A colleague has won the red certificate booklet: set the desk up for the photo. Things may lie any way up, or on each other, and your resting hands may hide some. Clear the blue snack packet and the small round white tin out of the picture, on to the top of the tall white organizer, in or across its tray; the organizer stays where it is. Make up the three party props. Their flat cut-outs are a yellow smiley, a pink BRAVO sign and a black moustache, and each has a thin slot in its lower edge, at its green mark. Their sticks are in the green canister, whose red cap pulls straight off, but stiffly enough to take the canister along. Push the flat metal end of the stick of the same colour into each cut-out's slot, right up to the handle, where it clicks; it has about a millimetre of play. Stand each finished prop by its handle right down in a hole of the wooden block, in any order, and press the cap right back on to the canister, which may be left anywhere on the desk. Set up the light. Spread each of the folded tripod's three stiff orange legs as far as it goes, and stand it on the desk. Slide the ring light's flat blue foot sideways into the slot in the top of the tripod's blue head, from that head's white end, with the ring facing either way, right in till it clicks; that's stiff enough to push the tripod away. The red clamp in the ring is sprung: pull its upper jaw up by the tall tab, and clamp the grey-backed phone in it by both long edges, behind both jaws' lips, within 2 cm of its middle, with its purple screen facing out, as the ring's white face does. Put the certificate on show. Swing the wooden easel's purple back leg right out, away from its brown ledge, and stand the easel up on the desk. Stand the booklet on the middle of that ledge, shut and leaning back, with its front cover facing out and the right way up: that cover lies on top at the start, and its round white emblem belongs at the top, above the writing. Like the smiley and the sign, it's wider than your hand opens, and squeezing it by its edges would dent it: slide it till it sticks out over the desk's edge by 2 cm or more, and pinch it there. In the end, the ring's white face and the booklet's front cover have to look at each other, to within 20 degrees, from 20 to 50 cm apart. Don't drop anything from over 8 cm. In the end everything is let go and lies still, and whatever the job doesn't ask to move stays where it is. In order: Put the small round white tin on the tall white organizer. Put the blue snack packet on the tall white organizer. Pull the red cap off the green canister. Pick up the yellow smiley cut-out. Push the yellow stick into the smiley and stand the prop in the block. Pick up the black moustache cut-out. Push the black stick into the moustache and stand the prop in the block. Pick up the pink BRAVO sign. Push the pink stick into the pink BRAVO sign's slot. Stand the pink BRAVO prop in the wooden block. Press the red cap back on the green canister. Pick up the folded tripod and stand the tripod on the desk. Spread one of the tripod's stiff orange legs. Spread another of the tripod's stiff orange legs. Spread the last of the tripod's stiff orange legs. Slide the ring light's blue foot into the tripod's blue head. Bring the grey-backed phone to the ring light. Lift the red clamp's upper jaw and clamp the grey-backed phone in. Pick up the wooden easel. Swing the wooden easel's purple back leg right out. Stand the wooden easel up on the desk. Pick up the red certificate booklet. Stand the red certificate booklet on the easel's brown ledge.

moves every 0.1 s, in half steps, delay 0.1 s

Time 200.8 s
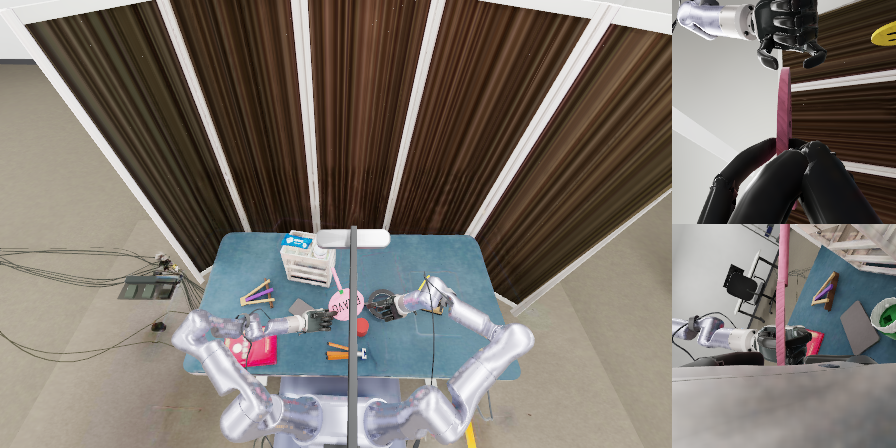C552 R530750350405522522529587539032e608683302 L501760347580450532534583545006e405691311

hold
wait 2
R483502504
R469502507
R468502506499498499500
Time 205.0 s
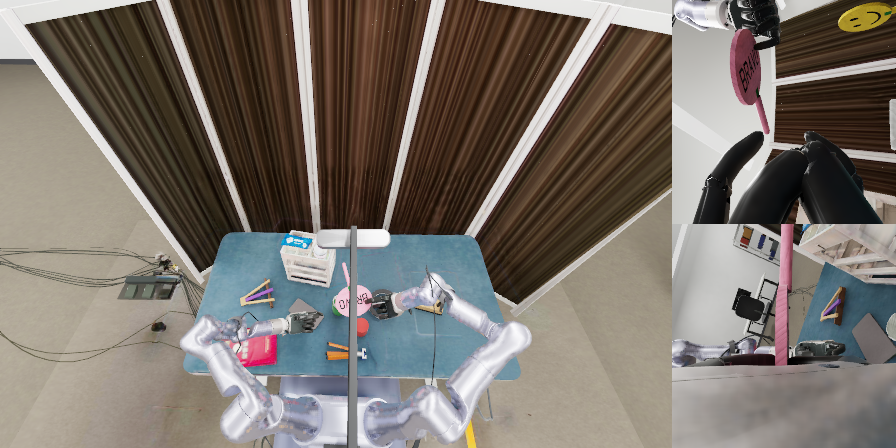C552 R527745352406514531524592531006e608684302 L483779351580451533533583545032e407704312

R540474504492518515498
R540476504491518516498
R552470501489522525498
R563472505484526526498
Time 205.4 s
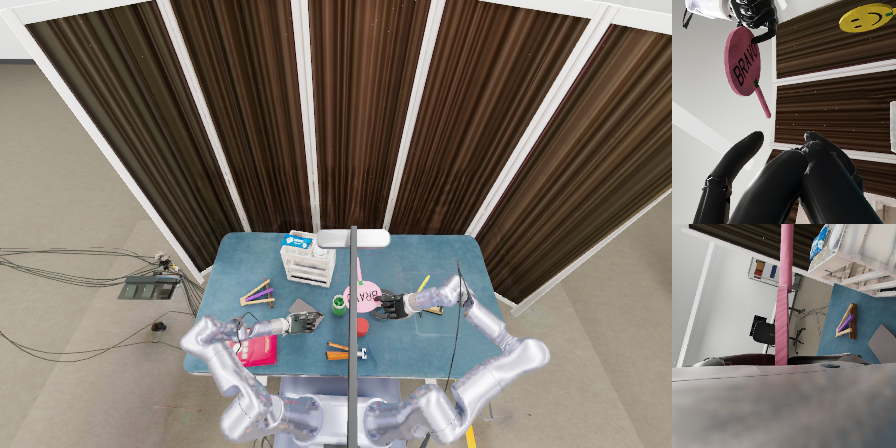C552 R535739352410504543515596523007e615685293 L483780351580450533533583545032e407704312

R561474504483526525498
R558478504484526526498
R558482504483524528498e519534461
R558488504482524526498e515536468
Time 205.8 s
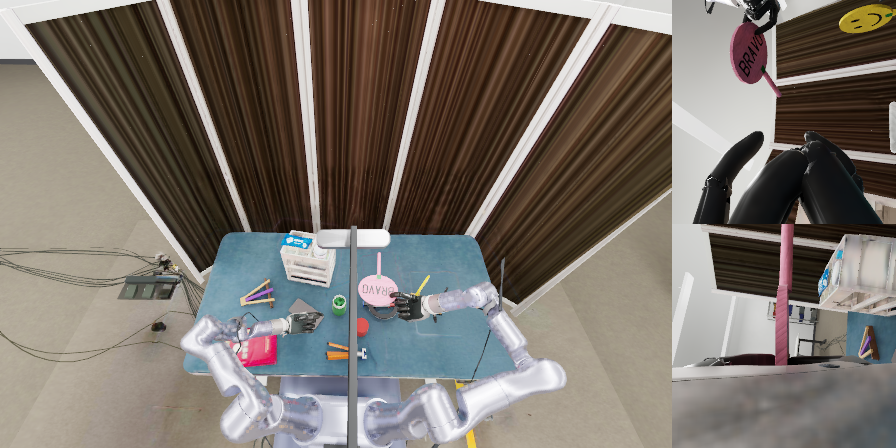C552 R548734353419493559499599511007e620688283 L483780351580450533533583544032e407705312

R554490503482524526498
R554492503482522526498
R553494504482522526498
R550498504480522528498
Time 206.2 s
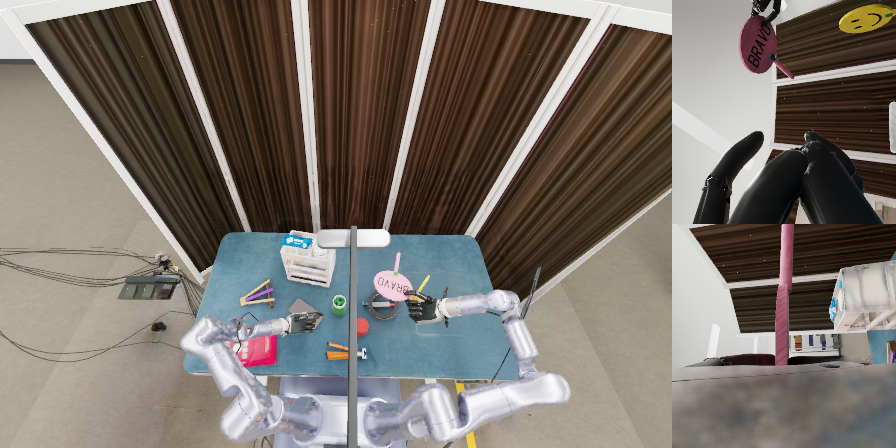C552 R560732354433488573481598499007e623694277 L483780351580450533533583544032e407705312

R550500504480522528498
R548504506480522525498
R547506505480522525498
R544508505482522526498
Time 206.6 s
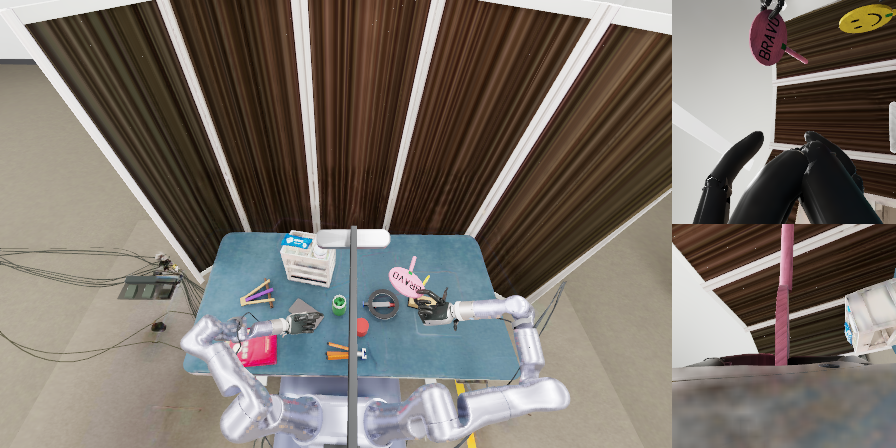C552 R571732356448487585462592490007e623699274 L483780351580450533533583544032e407705312

R544512505480522525498
R543514506480522525498
R541514508482522526498
R540516506482524526498
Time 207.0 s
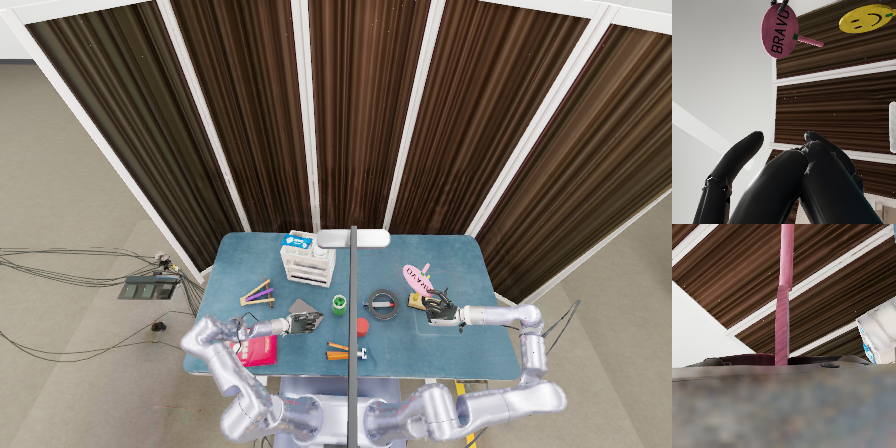C552 R580735357465492593444581486007e623704273 L483780351580450533533583544032e407705312

R537518507480522525498
R536520508482522526498
R534520509482522526498
R533524508482522526498
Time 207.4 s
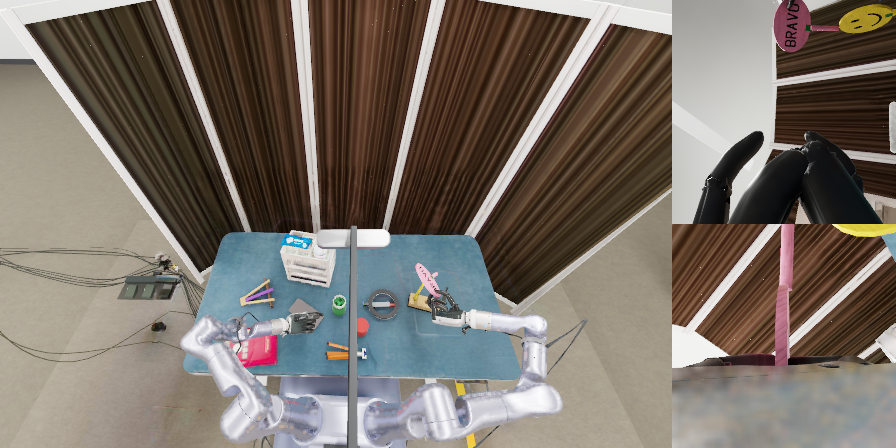C552 R588739359483501599427567487007e623709272 L483780351580450533533583544032e407705312

R530526508482522526498
R527528508482522526498
R528528511483522525498
R526532513483524525498
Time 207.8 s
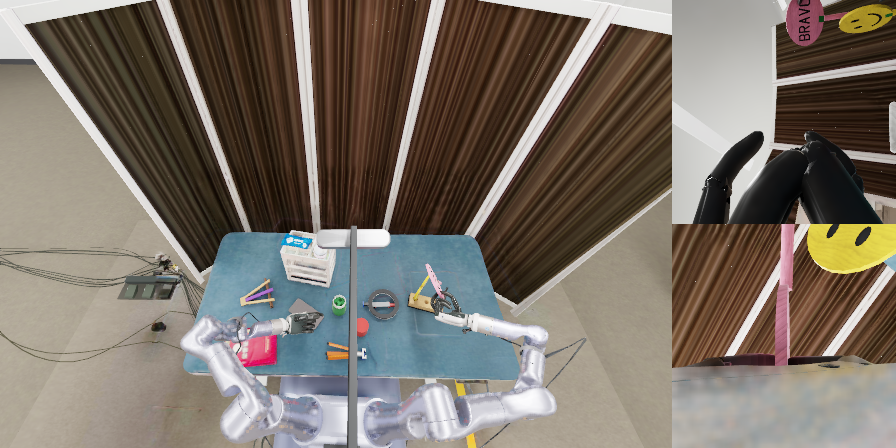C552 R595744361498513599414550492007e622714271 L483780351580450533533583544033e407705312

R523534513483524528498e489540488
R521538513483524528498e488542489
R518538513484522526498
R515540513486522525498
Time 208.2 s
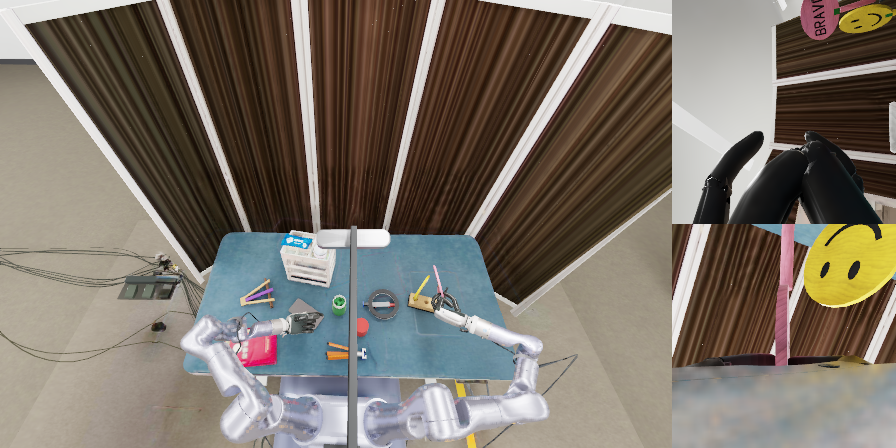C552 R599752364511527596405532502007e620722269 L483780351580450533533583544033e407705312

R511542515486524528498
R505542515487522526498
R502536513488516522498
R499530510492512517498
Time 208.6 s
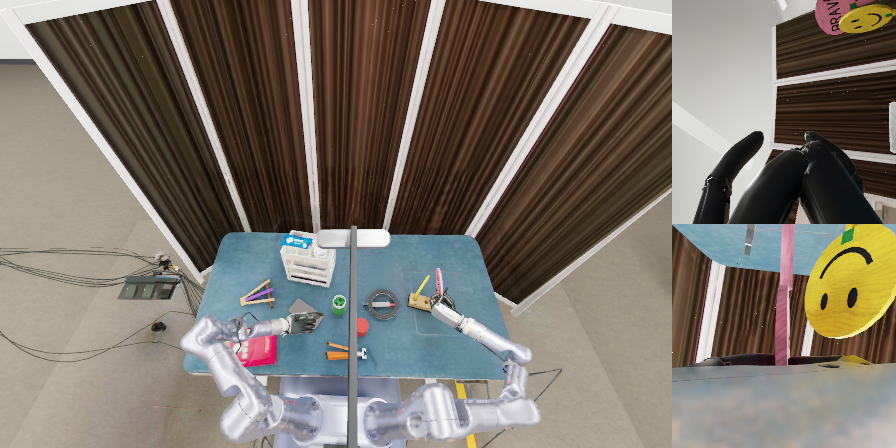C552 R602761367519540590402515515007e617728267 L483780351580450533533583544033e407705312

R500516506496508510498
R500514506495506509498
R500514506495508509498
R497516506496508507498e488520495
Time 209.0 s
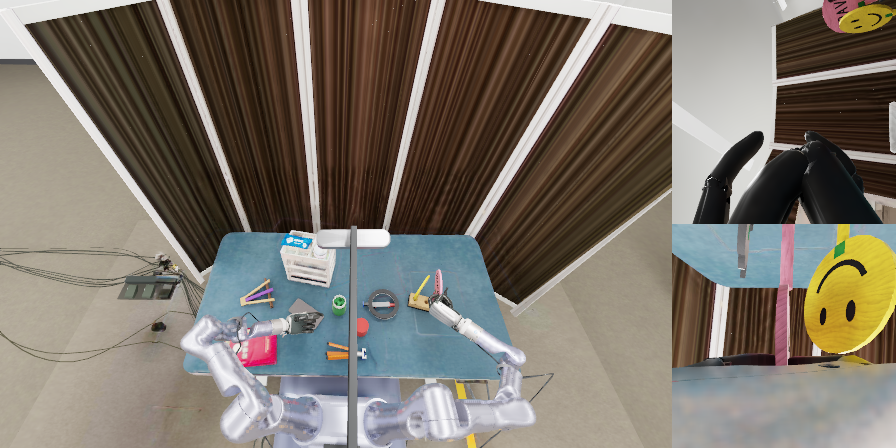C552 R602765368522545587402507521007e615731266 L483780351580450533533583544033e407705312

R499514504498506509498
R500512506498504509498
R499512504496504507498
R496510504497506506498
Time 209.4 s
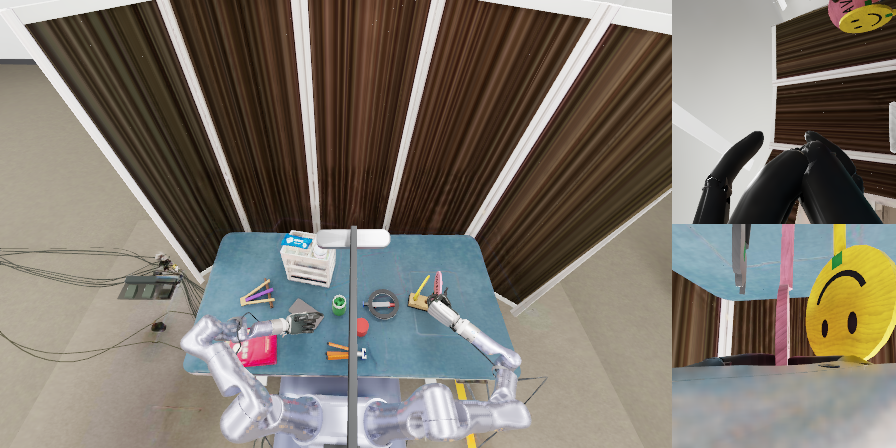C552 R602768369523549584403503525007e614734266 L483780351580450533533583544033e407705312

R497506503499504504498
hold
hold
hold
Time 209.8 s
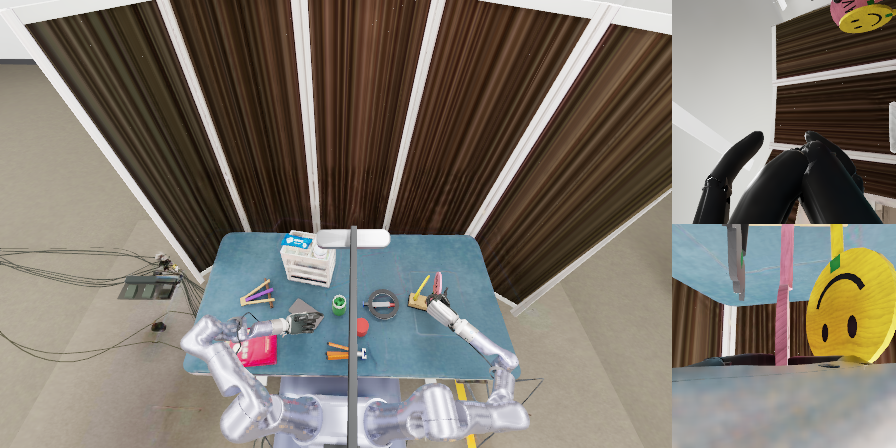C552 R602769369524550583404501527007e613736264 L483780351580450533533583544033e407705312

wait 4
R499500501500512503498
R496502502499524504498
R494504500500528500498
R494504500498530496498
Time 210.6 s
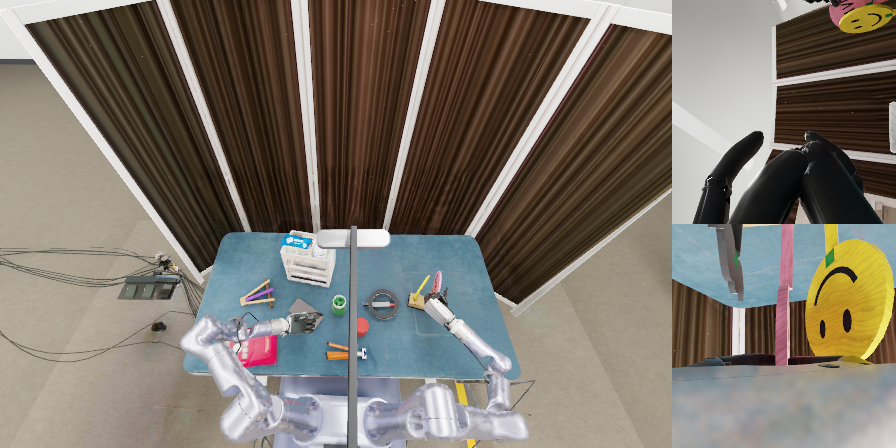C552 R600768370531550581407498536007e611738258 L483780351580450533533583544033e407705312

R497504500498518496498
R504504498499506499498
R504502498
hold
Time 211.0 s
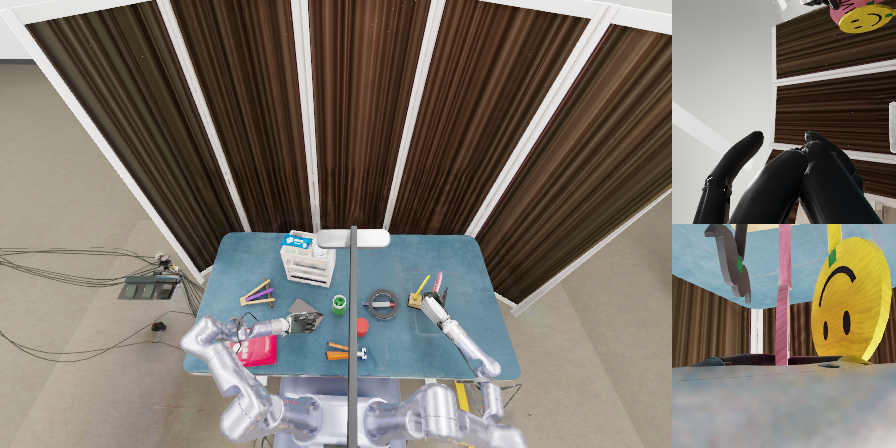C552 R599769370539551577411500546007e608740252 L483780351580450533533583544033e407705312

hold
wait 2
R500508497507500495498
R498514496511500494498
R496514496505500497498
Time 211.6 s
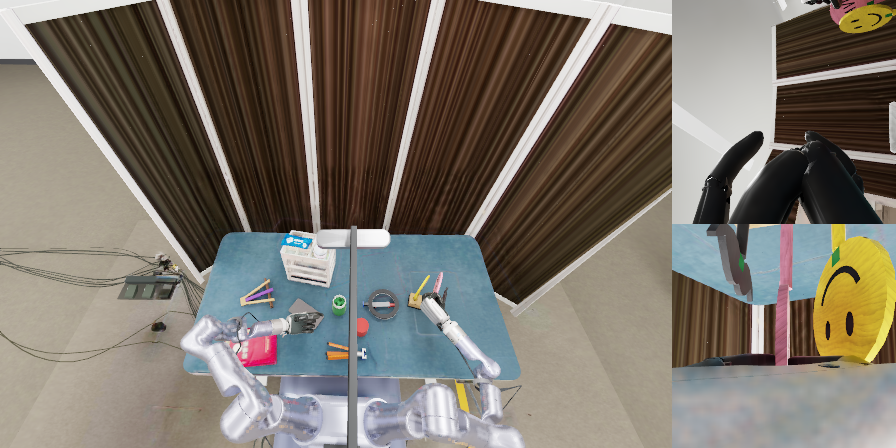C552 R599770370541547578411501546007e607741252 L483780351580450533533583544033e407705312

R497510500
R499512501
R499508501
R499510501
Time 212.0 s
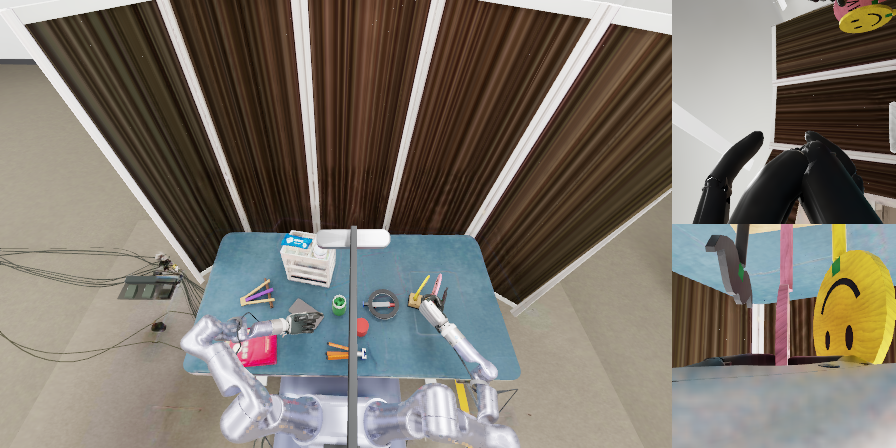C552 R599772370541546579411501546007e605743252 L483780351580450533533583544033e407705312

R500516500
R501514499
R501512499
R501512499
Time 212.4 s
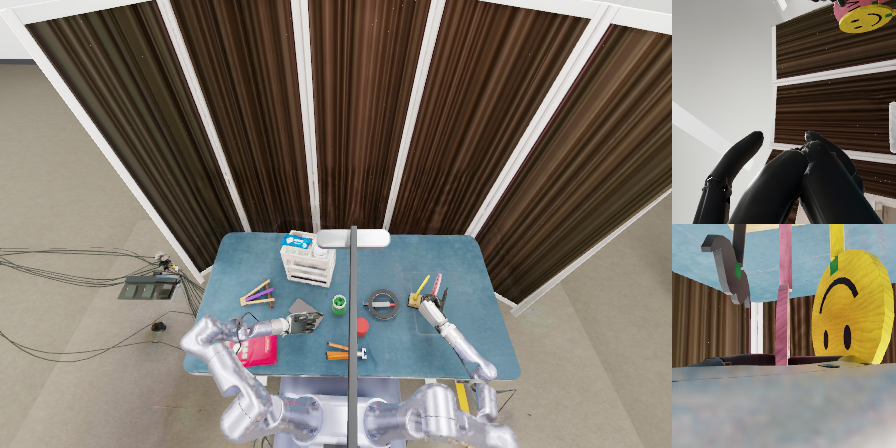C552 R599772370541544580411500546007e605744253 L483780351580450533533583544033e407705312

R501512499
R501512499
R501512499
R501512499
R501512499
R501512499
R501512499
R501512499
R501512499
R501512499
R501512499
R501496499
R501480499
R501484499
R501490499
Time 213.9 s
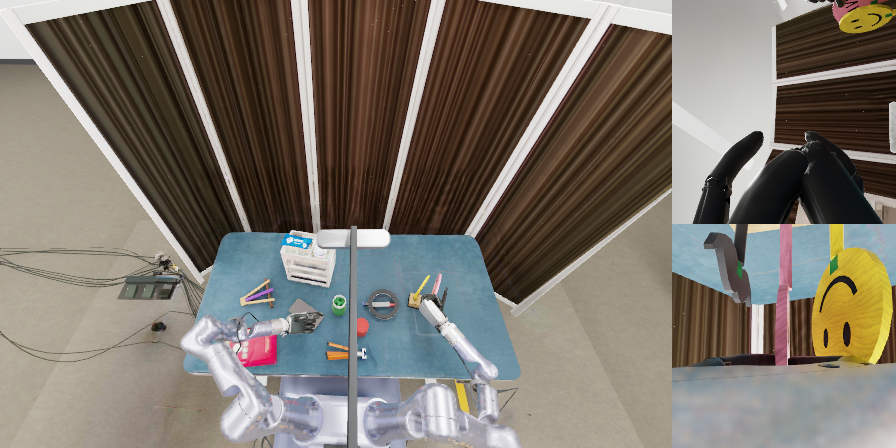C552 R599771370541546579411501546007e606743252 L483780351580450533533583544033e407705312

R500496500
R500496500
R499496501
R499496501
R499496501
R499496501
R499496501
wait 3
R503500494503500500498
R505504488504500498498
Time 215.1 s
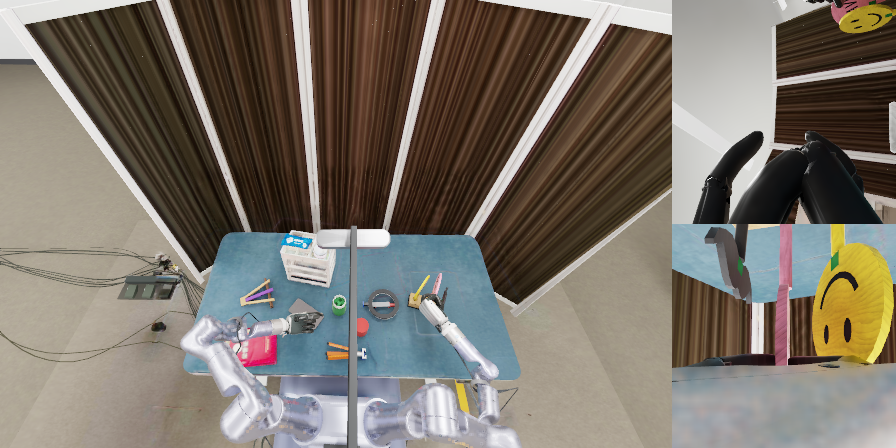C552 R599770370541545579411501546007e606743252 L483780351580450533533583544033e407705312

R504506490
R501510496
R501514499
R501516499
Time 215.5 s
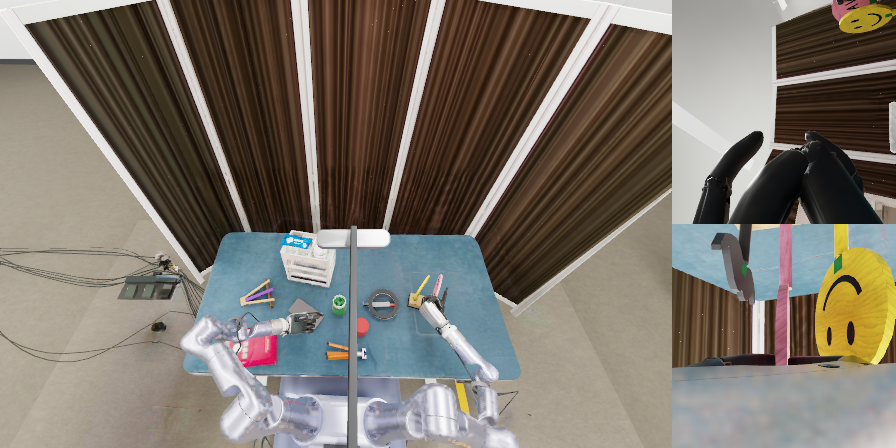C552 R599771368541544580411501546007e605744251 L483780351580450533533583544033e407705312

R500516500
R503516500
R501514499
R501514499
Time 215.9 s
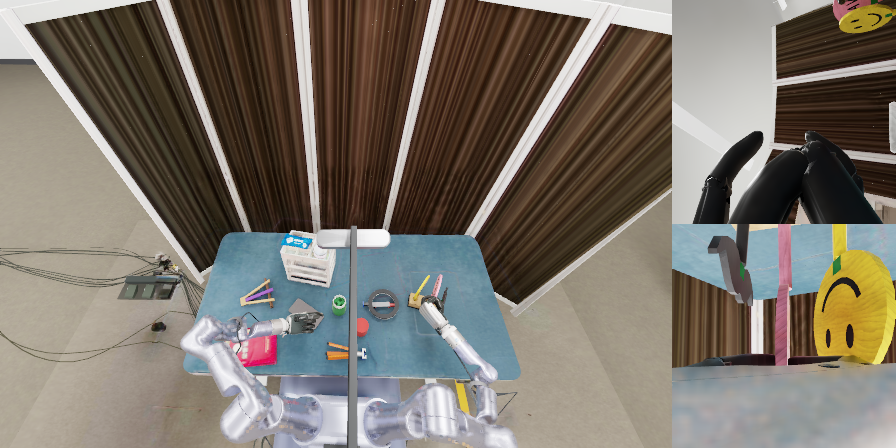C552 R599772368541543581411500545007e604744252 L483780351580450533533583544033e407705312

R503514497
R503512497
R503512497
R503512497
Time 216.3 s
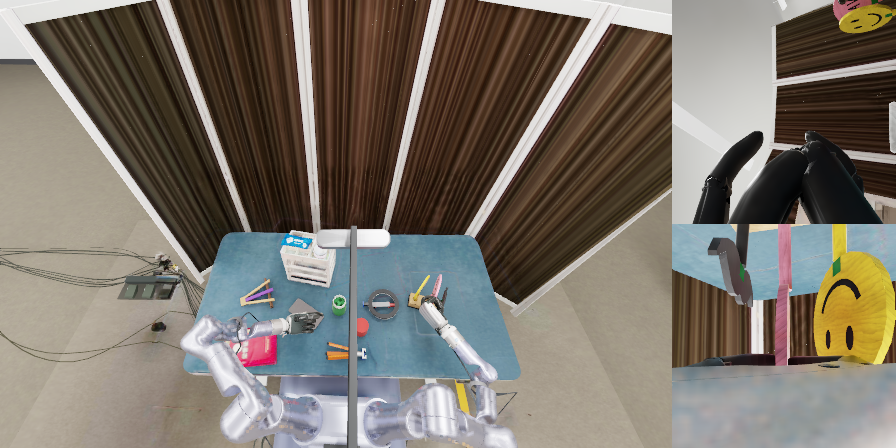C552 R599772368541543581411500545007e604744252 L483780351580450533533583544033e407705312

R503512497
R501510499
R501510499
R503510497
R501510499
R501510499
R501510499
R501494499
R501476499
R503480497
R501490499
hold
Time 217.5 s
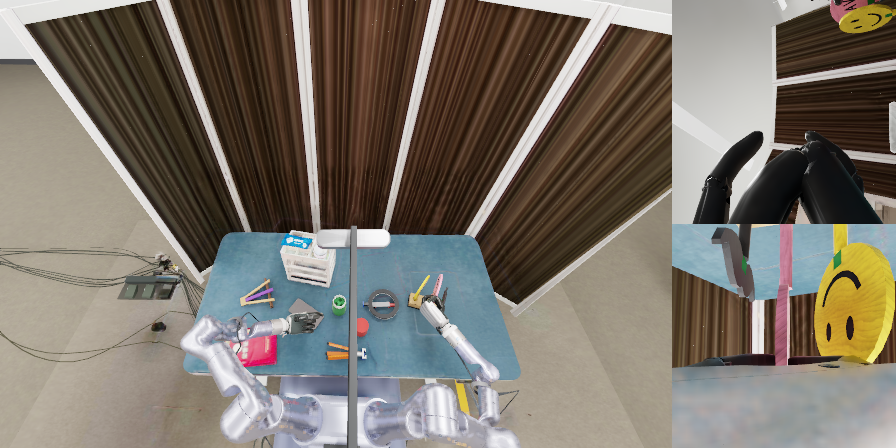C552 R599770368541544580411501546007e605743251 L483780351580450533533583544033e407705312

hold
hold
hold
hold
hold
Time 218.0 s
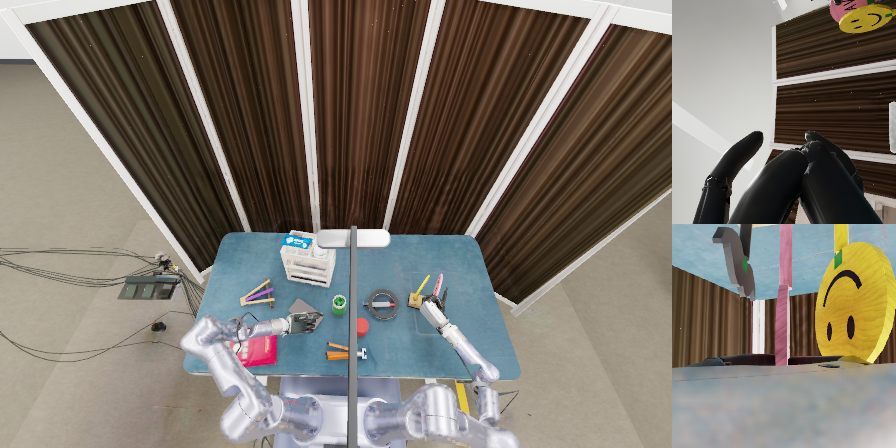C552 R599770368541544580411501546007e605743251 L483780351580450533533583544033e407705312

hold
R499502510
R498504520
R498504520
R498508511
R500512506
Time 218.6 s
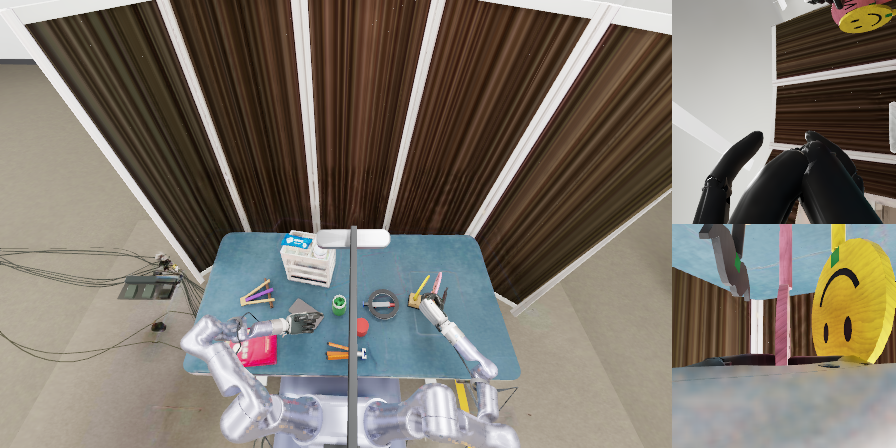C552 R599771371541544580411501546007e605743253 L483780351580450533533583544033e407705312

R497510503501500501498
R497510503
R499512501
R499510501
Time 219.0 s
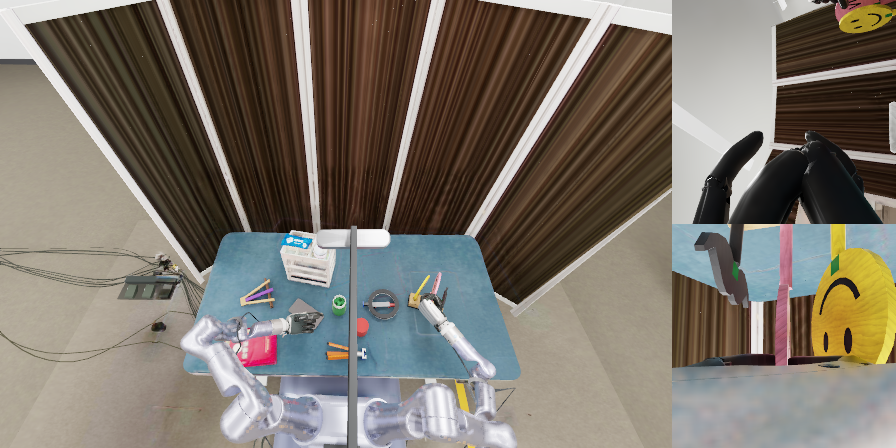C552 R599773371542544580411501546007e605745254 L483780351580450533533583544033e407705312

R499504501
hold
hold
hold
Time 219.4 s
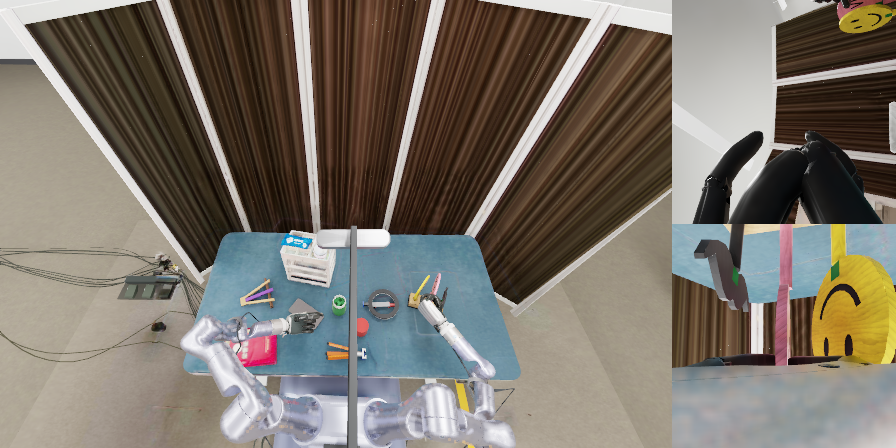C552 R599774371541544580411500546007e604745255 L483780351580450533533583544033e407705312

R497510500
R499518499
R499520499
R499510501
R499508501
